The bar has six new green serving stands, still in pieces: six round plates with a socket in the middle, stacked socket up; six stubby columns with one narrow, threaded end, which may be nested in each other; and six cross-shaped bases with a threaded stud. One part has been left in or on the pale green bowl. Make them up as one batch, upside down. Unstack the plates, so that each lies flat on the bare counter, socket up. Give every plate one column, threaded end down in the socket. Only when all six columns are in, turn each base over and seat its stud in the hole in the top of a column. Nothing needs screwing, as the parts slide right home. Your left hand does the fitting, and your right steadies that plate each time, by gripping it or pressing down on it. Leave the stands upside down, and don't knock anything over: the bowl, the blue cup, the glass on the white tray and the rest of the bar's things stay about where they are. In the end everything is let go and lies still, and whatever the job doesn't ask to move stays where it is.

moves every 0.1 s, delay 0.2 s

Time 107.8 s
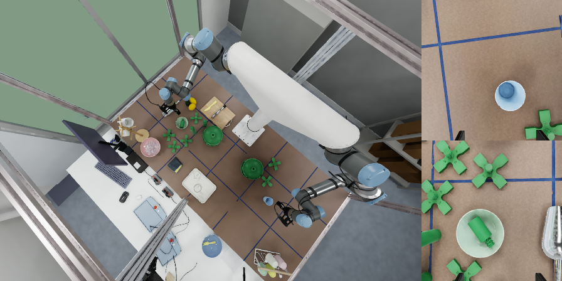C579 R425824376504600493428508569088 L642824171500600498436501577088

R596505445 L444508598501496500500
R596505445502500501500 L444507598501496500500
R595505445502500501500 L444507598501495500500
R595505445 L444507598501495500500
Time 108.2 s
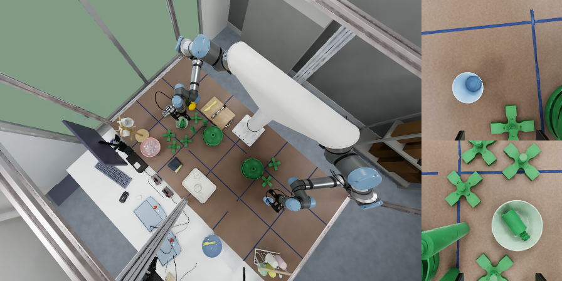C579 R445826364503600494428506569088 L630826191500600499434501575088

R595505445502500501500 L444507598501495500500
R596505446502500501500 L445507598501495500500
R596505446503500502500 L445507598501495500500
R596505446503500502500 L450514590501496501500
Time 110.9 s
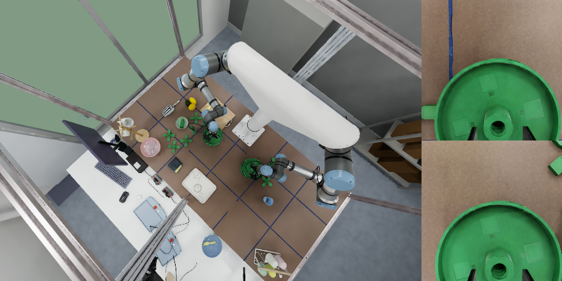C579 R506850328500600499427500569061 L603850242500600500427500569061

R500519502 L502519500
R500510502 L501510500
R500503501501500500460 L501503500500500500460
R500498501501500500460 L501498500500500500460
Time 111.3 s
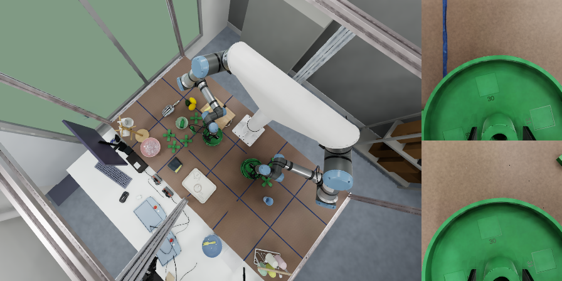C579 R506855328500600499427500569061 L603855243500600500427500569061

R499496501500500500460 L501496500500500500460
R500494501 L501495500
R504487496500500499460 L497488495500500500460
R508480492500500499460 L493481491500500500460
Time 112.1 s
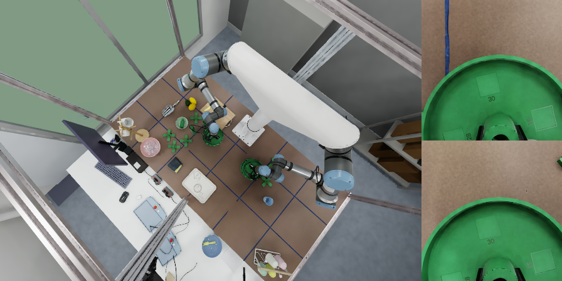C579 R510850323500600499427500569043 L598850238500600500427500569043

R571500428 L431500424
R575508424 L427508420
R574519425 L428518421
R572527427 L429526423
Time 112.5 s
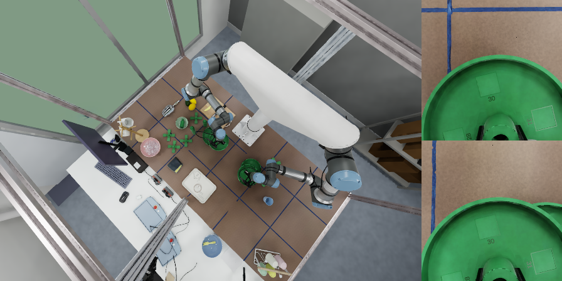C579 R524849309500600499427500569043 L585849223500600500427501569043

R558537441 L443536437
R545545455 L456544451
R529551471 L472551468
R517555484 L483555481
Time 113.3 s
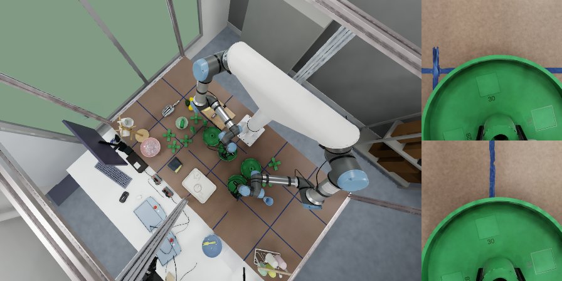C579 R544869288499600500427500569043 L565870202500600500427501569043

R501514500 L500514500
R501508500 L500509500
R500504500 L500505500
R500502500 L500502501
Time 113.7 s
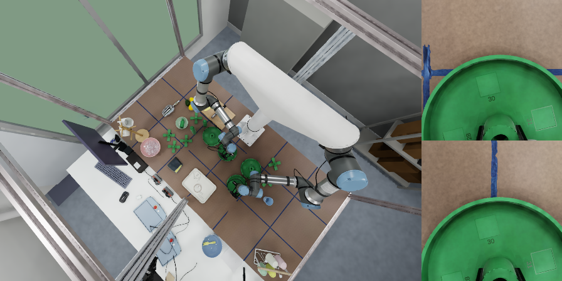C579 R544873288499600500427500569043 L565874202500600500427501569043

hold
hold
hold
R500500500500500499518 L499500500500500500518
R500500500500500499518 L499500500500500500518
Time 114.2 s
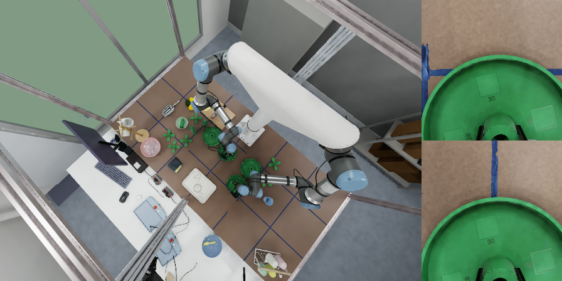C579 R544874288499600500427500569043 L565874202500600500427501569043

R500491501500500499518 L499492500500500500518
R500482501501500500518 L500485500500500500518
R491466509501500500540 L504471504500500500540
R484452517501500500527 L508458507500500500527
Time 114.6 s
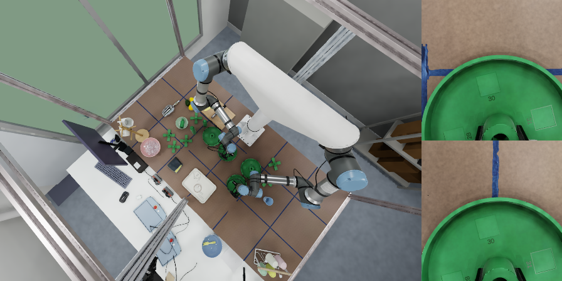C579 R544873288500600499427501569061 L564873202500600500427501569061

R467448534500500500527 L524454522500500500527
R451448551500500500527 L538453536500500500527
R439450563500500500513 L550455550500500500513
R431452572 L559458560
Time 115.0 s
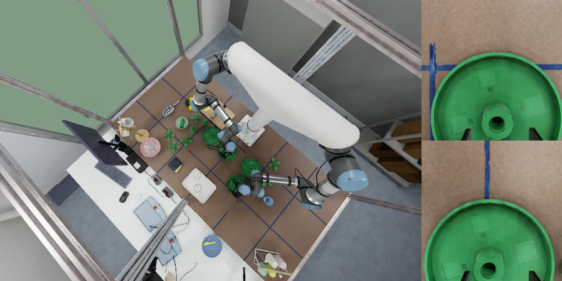C579 R539862293500600500427500569088 L567864205500600500428500569088

R427453576 L563459565
R425453578 L565459567
R429462574 L566459568
R433470570 L566460568
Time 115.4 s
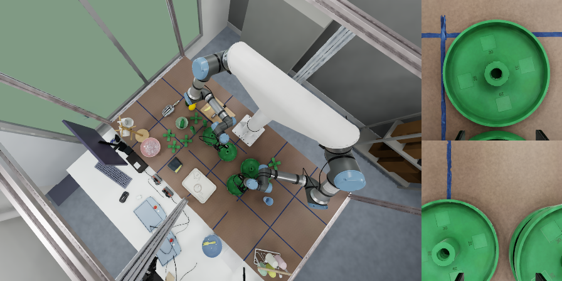C579 R523851310500600500427500569088 L581854220500600500428500569088

R450490553 L561471562
R466506537 L556483556
R480511522 L541499541
R490510512 L528511527
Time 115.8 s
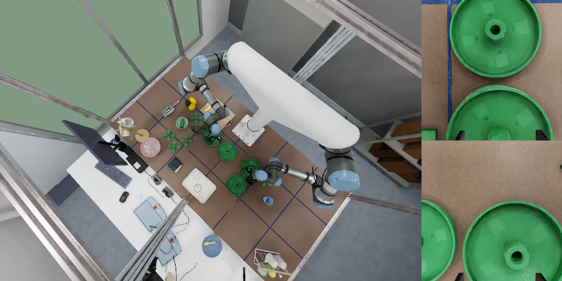C579 R508846326500600500427500569088 L596846236500600500428500569088

R495506506 L516512515
R497504503 L508510507
R499502502 L504506503
L503504501
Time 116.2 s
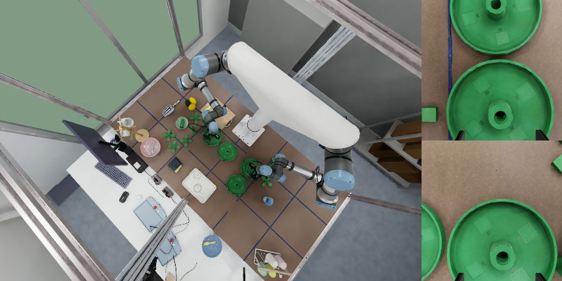C579 R506848328500600500427500569088 L602847243500600500428500569088

L502503500
L502502499
L502501499
hold
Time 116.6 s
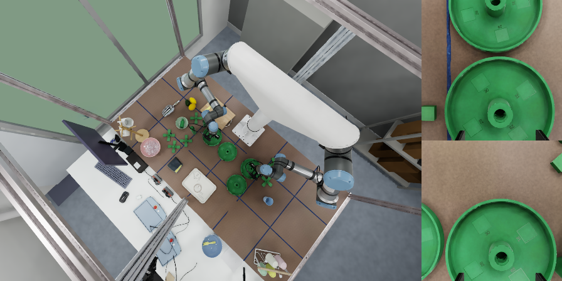C579 R506848329500600500427500569088 L603848243500600500428500569088

hold
hold
hold
hold
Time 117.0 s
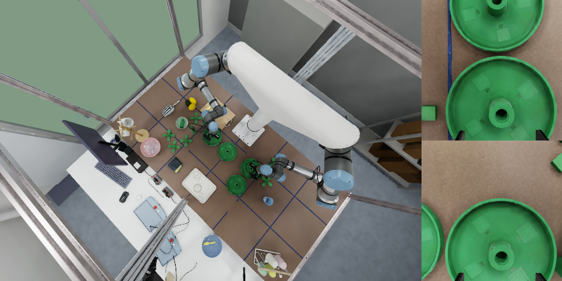C579 R506848329500600500427500569088 L603848243500600500427500569088

hold
R499507499500500500473 L498507500501500500474
R497514499500500500473 L497514500501500500474
R495529499500500500473 L494529500501500500474
R493542500 L492542501
R493546500500500500487 L493546501500500500488
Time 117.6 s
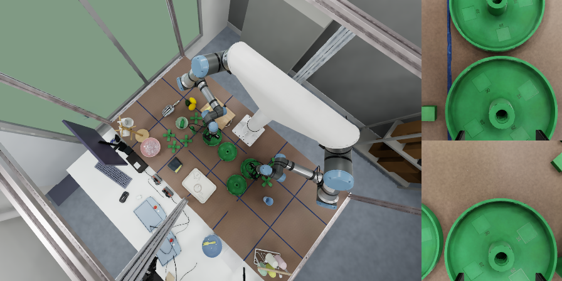C579 R505850329500600500427500569074 L603850242500600500427500569074

R494545500 L495545501
R496537500 L497537501
R497529500 L498529501
R498518501 L499518501
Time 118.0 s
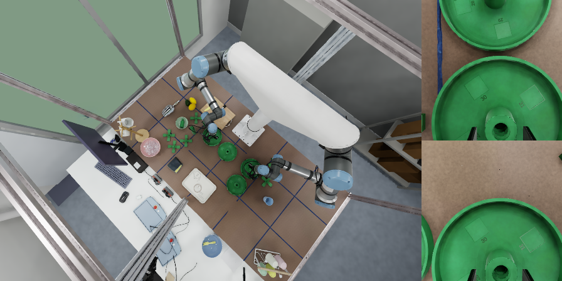C579 R504862329500600500427500569061 L601862243500600500427500569062

R499509501 L499509501
R499503500500500500460 L499502500500500500460
R499498500500500500460 L499498500500500500460
R499496500500500500460 L499496500500500500460
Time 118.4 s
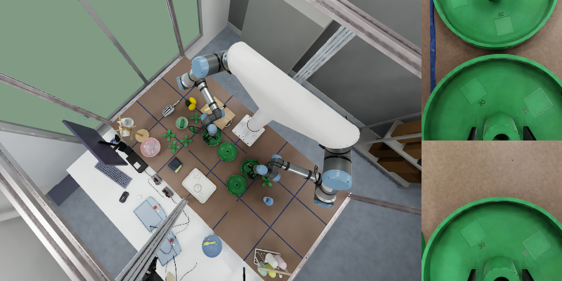C579 R504865329500600500427500569061 L601865243500600500427500569062

R499495500 L499495500
R497489493500500500460 L492489500500500500460
R494484486499500500460 L485485499500500500460
R485487464499500500460 L463487497500500500460
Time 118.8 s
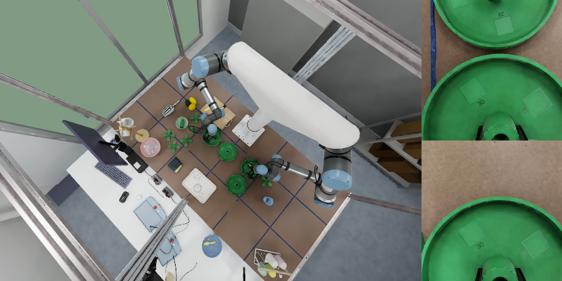C579 R504864329500600500427500569044 L601864243501600500427500569045

R477490444499500500460 L442490495500500501460
R468496424 L421495492
R461499411 L406499490
R457501402 L396500489
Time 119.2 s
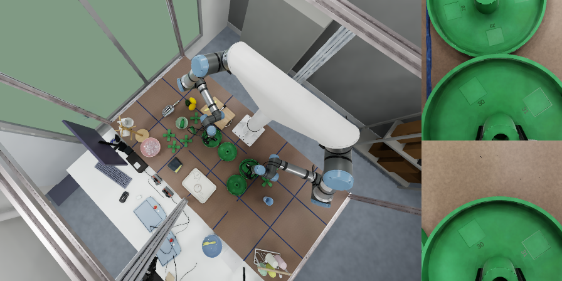C579 R499861317500600500427500569044 L589861242500600500427500569045

R455501397 L391500489
R456503399 L388500489
R457504401 L387500489
R467517423 L387500489
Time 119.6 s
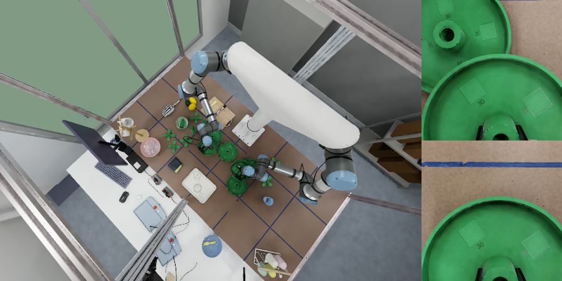C579 R489862296500600500427500569044 L567862240500600500427500569045

R475529444 L387500489
R485532466 L392502489
R491531481 L397504490
R495525490 L421517492
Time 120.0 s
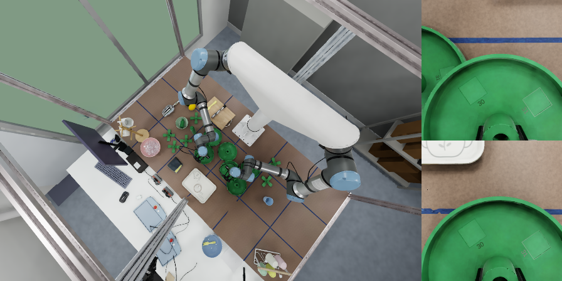C579 R482867279500600500427500569044 L540863238500600500427500569045

R498519494 L443529494
R500513497 L466531497
R500508498 L481529498
R500504498 L490524499
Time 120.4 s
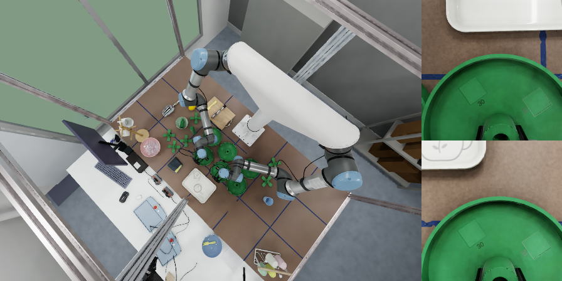C579 R480873277500600500427500569044 L522868236500600500427500569045

R500502499 L495519501
L497513501
L498508502
L498504502
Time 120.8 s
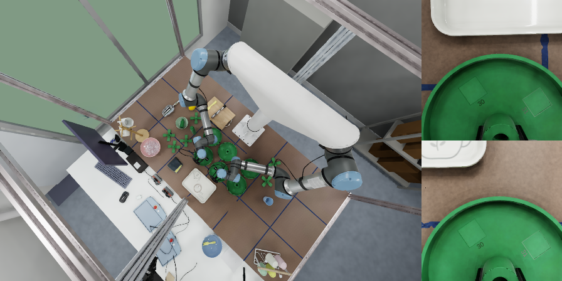C579 R480874277500600500427500569044 L520874236500600500427500569045

L498501502
L498500502
L498500501
hold
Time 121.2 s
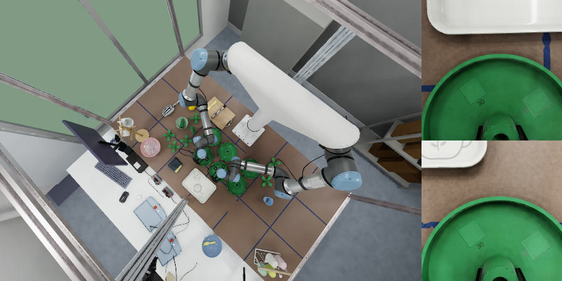C579 R480874277500600499427500569044 L520874236500600500427500569045

hold
hold
hold
hold
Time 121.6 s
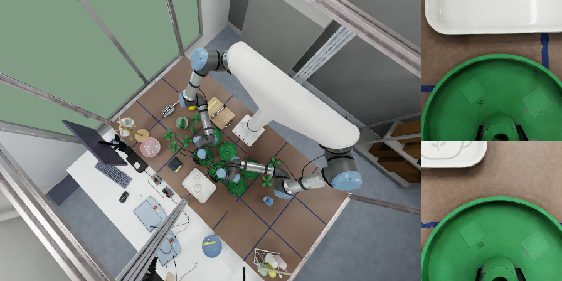C579 R480874277500600499427500569044 L520874236500600500427500569045

R500500500500500500517 L501500500500500499517
R500499500500500500517 L501499500500500499517
R500491500500500500517 L501491500500500499517
R500482500500500500517 L501484500500500500517
R500467508500499500540 L500467504501506503514
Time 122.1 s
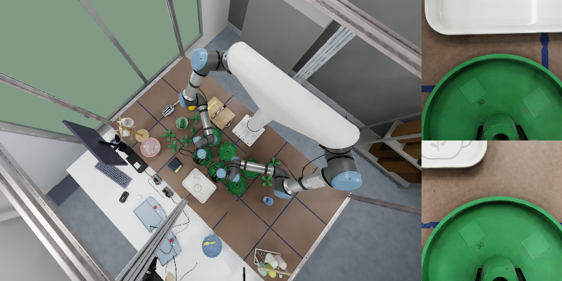C579 R481874277500600500427500569046 L520874236500600500427500569047

R499453517500499500527 L499453508501512507500
R500448542501498500527 L500449520502529515500
R501447563501497500527 L499447532503544523500
R502448581501496500513 L498448543502556530526
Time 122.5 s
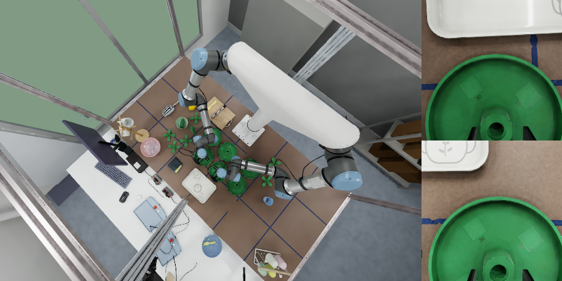C579 R481864280500600499427500568081 L519864239495600502435495576062

R502449593500495500500 L498449551500564535526
R503450599500494500500 L499450557497567539526
R504450601500494500500 L499449558495567542526
R504450602500494500500 L499448560491566545513
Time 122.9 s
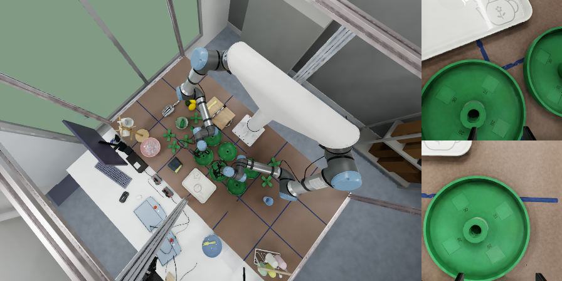C579 R482851301500600500424500565088 L518852251471595512484483597082

R504450602500494500500 L500448560489564548500
R504450603500494500500 L500448560486561551500
R504450603500494500500 L500447560485559553500
R503450602500494500500 L501447560482555556500
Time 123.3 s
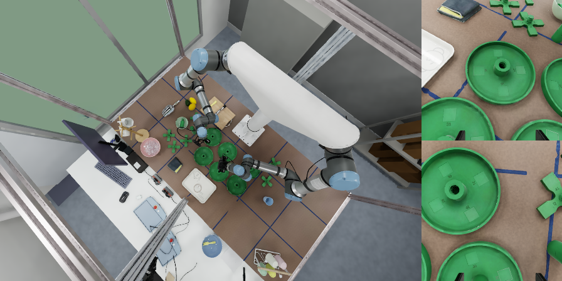C579 R483841323500600500421500562088 L518841264450582526536492593088

R503450602500494500500 L501447561481552558500
R503469592500495500500 L502448560479547561500
R503487582500495500500 L502448560479544563500
R503506559500496500500 L499452559480537561500
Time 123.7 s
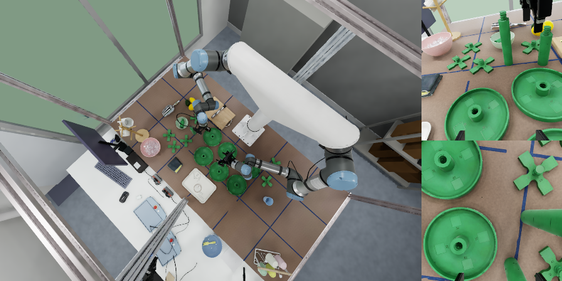C579 R484829350500600500418500557088 L517827280431555547570535562088

R502518538 L495455558481532558500
R501518522 L490469549486523544500
R500514511 L485481541491515531500
R499509506 L487490528495508518500
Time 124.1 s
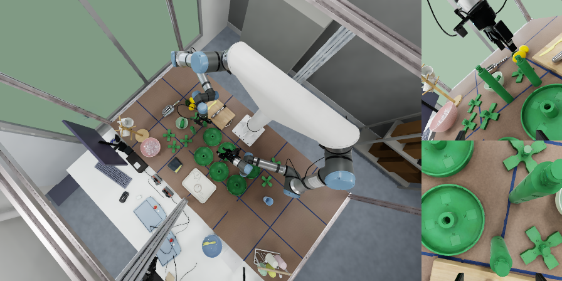C579 R485831361500600499416501555088 L516817294427529562558574535088

R499505503 L490496517498504510500
R499503502 L494498509499502505500
R499502501 L497500504
R499502501
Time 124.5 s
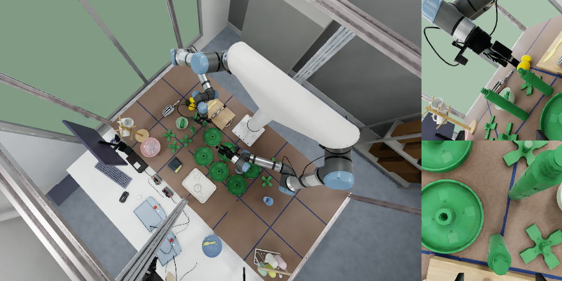C579 R485832362500600499416501555088 L514815300427522565551581530088

hold
hold
hold
hold
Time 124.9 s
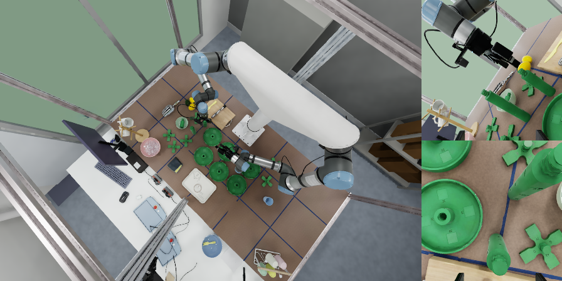C579 R485833362500600500416500555088 L513815300427522565550582529088

hold
R500507500500500500472
R500515501500500500472
R500529501500500500472
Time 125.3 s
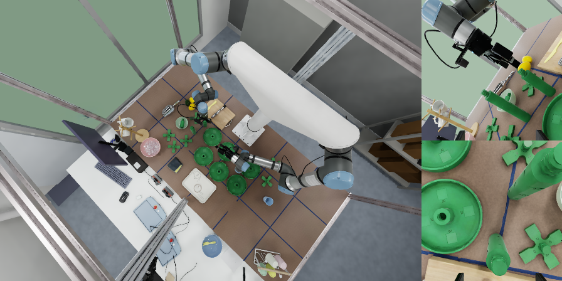C579 R485833362500600500416500555088 L514815300427521565550582529088

R501540502
R501543502500500500487
R501544502
R501535501
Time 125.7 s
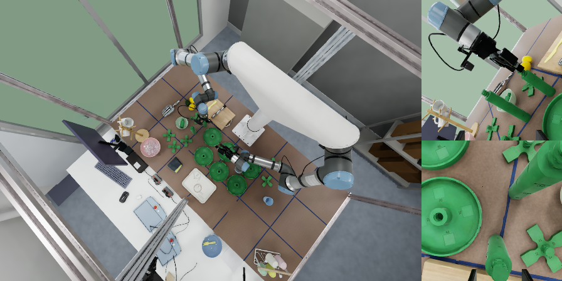C579 R485840362500600500416500555060 L513815300427521565550582529088

R500527501
R500517500
R500510499
R501505499500500500460
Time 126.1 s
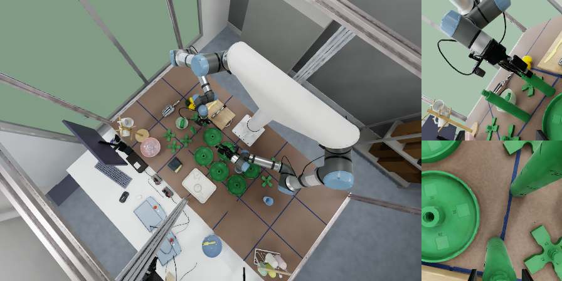C579 R485849363500600500416500555060 L514815300427522565550581529088

R501502499500500500460
R501500499500500500460
hold
R501493499500500500460
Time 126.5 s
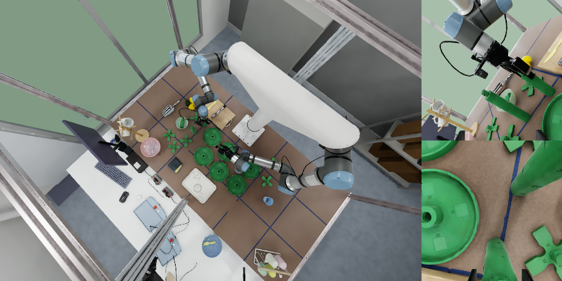C579 R485849363500600500416500555043 L514815300427522565550581529088

R500487499500500500460
R500479500500500500460
R500473499500500500460
R501465500
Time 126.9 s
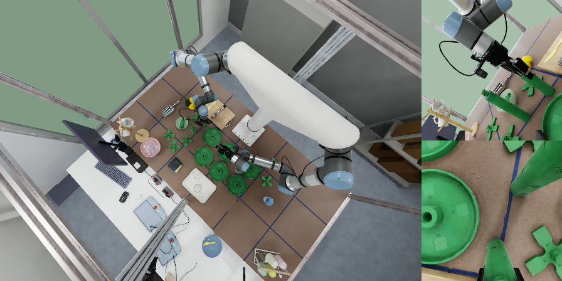C579 R485847362500600500416500555040 L514815300427522565550581529088

R501459500
R506457485486497499490
R511456470472493498490
R517459453456489498490
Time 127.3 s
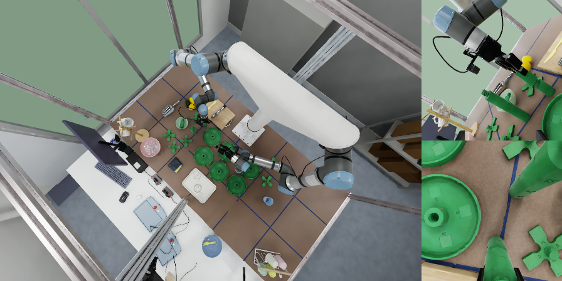C579 R485840362500600499416500555040 L514815300427522565550581529088

R522461441445486497490
R526461434438485497490
R527461431434485496490
R528460430432484496490
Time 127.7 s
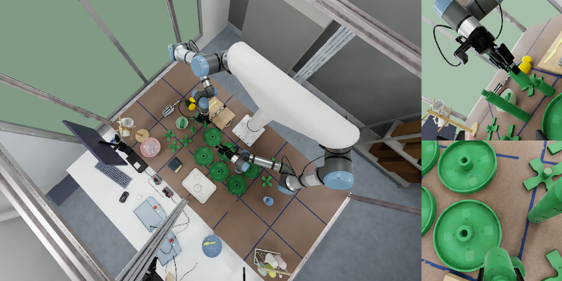C579 R490830347504590457411522539040 L514815300427522565550582529088

R528459430430484495490
R526461432433484495490
R525463434435485496490
R521473442450489497490
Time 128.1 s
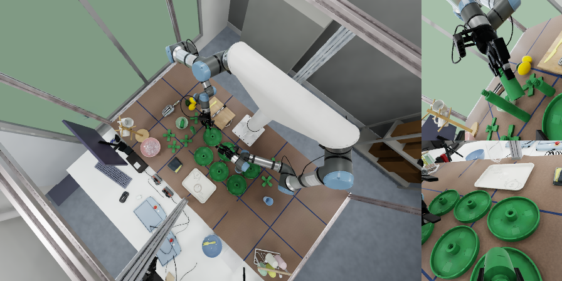C579 R496823332514560421408537513040 L514815300427522565550581529088

R516483450464493498490
R511490465479496499490
R506495478488498499490
R503497487494499500490
